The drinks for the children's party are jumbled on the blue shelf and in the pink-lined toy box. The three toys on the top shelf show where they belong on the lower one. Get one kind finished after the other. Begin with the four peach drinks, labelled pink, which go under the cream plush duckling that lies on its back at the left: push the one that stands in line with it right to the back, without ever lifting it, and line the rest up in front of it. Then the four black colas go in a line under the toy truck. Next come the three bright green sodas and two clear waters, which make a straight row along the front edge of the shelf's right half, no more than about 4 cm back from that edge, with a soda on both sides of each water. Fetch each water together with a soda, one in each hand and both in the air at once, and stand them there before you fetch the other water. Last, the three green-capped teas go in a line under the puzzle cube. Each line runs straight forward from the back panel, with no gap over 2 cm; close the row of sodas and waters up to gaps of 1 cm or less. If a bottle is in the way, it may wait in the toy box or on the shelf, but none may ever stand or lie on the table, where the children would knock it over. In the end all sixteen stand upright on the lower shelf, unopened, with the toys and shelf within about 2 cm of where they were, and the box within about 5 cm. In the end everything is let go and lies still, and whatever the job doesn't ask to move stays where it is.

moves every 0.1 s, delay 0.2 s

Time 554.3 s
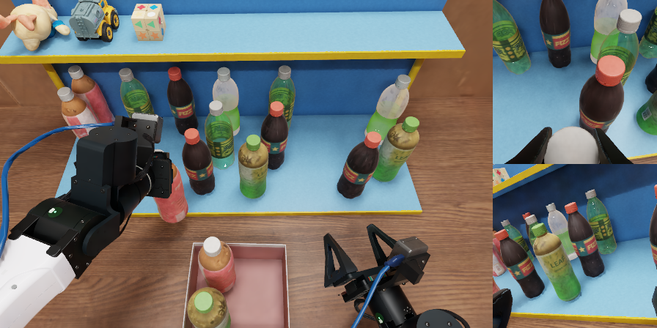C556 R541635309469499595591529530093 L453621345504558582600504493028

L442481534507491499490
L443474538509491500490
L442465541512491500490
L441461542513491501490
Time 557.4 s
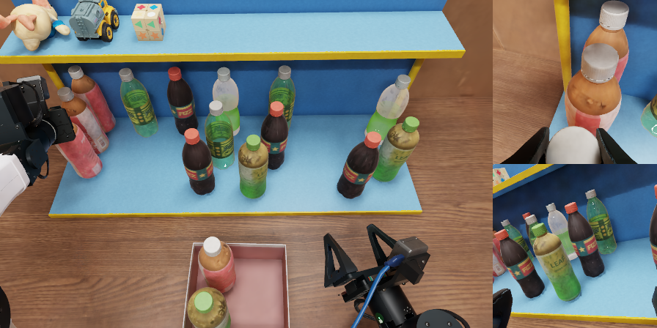C556 R541635309469499595591529530093 L394631376473552581595502530050

L502500499
L502501500
L503501496
L504500492
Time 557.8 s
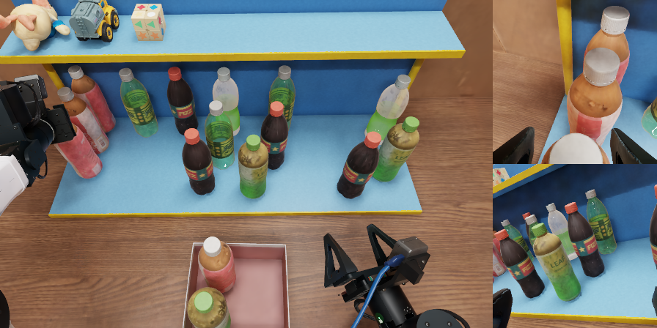C556 R541635309469499595591529530093 L394630376473551581595502530050

L506494482
L508487476
L515484469500504500500
L520486466499508500500
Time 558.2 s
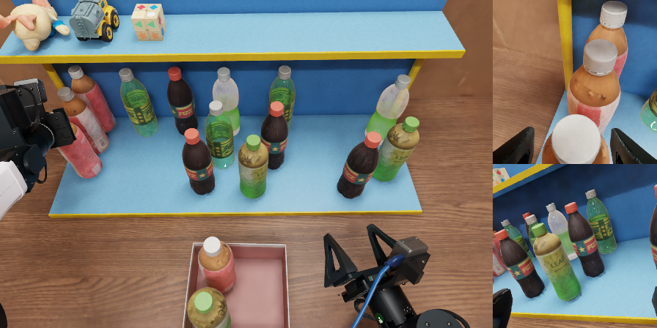C556 R541635309469499595591529530093 L395628371473552581595502530050

L531493462499516500500
L542498461499524499500
L551503458498530499500
L556504457499535499500
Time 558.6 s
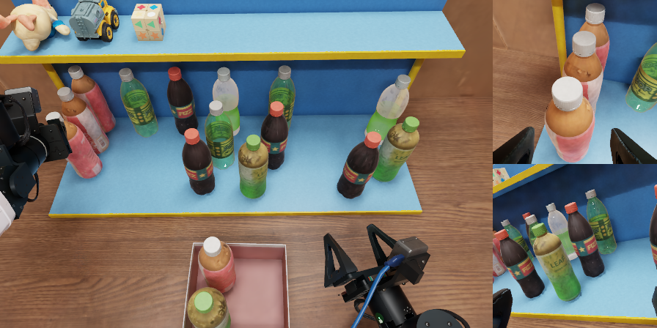C556 R541635309469499595591529530093 L403623358481551584598503520050

L560503456500538499500
L562503456500540499500
L565502455500541499500
L567502455501542499500
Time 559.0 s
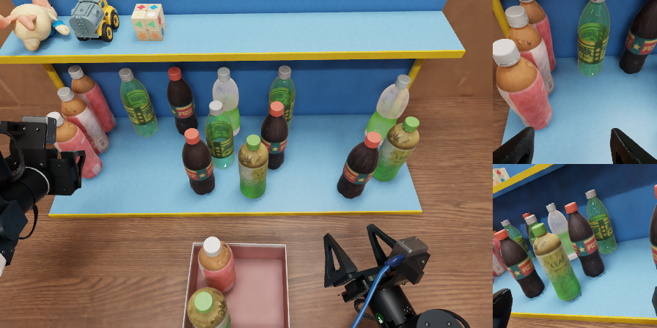C556 R541635309469499595591529530093 L421623342509553584599502488050

L566501454502542499500
L565500453503542499500
L565500452503542498500
L564498451504541498500
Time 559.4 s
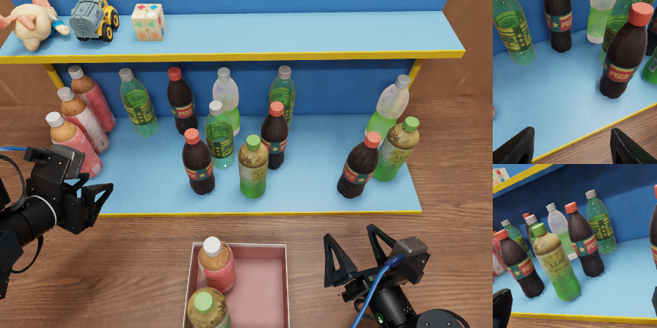C556 R541635309469499595591529530093 L440624326539555574588501452050

L560498453504539497500
L556498455504537497500
L548498460503532497500
L542499464502528497500
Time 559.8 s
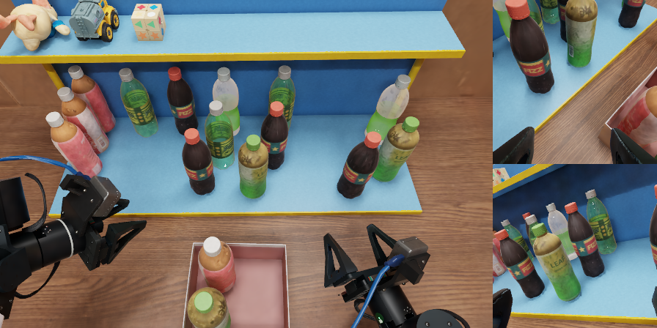C556 R541635309469499595591529530093 L459624310565554554563501423050

L534498471502523497500
L528499476500519497500
L520500482499514497500
L515500486498511497500
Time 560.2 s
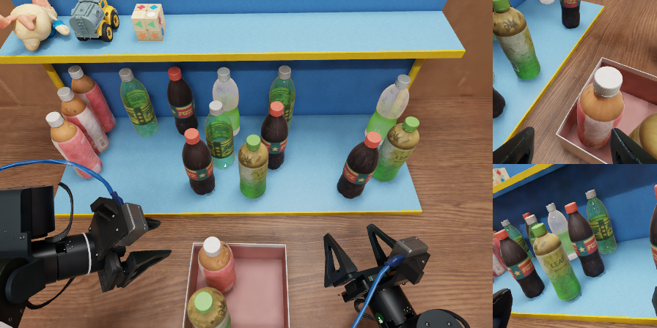C556 R541635309469499595591529530093 L471624300576553538543504410050

L511500491498508497500
L508499494498506497500
L506499496498504496500
L506499496497504496500
